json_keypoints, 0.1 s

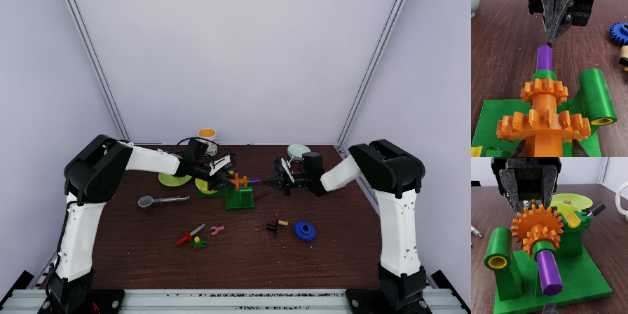R 384 -118 86, 11 97 -20, 99 -12 0, 0. L 377 13 92, 6 -86 -50, -100 -7 1, 33. Camera -171 6 665, 77 -1 -63, 0 -100 1
{"right": {"points": [370.1, -234.8, 110.2, 373.8, -116.9, 86.2, 393.6, -119.2, 86.2]}, "left": {"points": [369.5, 116.1, 152.4, 350.3, 10.8, 91.9, 403.1, 14.7, 91.6]}}

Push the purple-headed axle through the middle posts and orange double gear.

{"right": {"points": [373.0, -222.7, 114.2, 377.9, -104.8, 89.9, 397.8, -107.4, 89.9]}, "left": {"points": [369.6, 117.0, 153.8, 351.8, 11.5, 93.4, 404.2, 15.9, 93.1]}}
